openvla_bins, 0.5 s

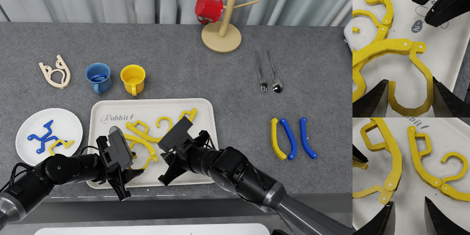R -18 89 689, -54 -4 84, 65 -66 39, 29. L -110 121 691, 58 5 81, 45 81 -37, 46. Camera 745, 6 -46 -89

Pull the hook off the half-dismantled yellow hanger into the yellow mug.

113 127 134 125 129 127 74 128 128 128 128 128 128 3
